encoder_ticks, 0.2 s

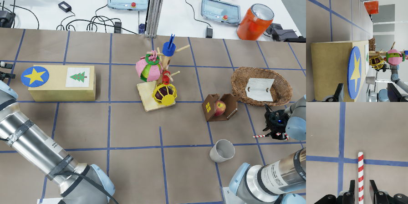R joints 47 -90 139 -139 -89 -137, 353 -516 51, 0 0 -100, 100 7 0, 25. L joints -39 -156 -33 -154 50 80, 620 648 136, 2 -97 -22, 1 -22 98, 66. Camera 1 199 954, 49 -16 -86, -8 -99 14
2583,1018,3625,469,1037,495,25,1600,268,1675,299,2613,2953,66

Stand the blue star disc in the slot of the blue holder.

2583,1018,3625,469,1037,495,26,1594,286,1636,322,2607,2950,66
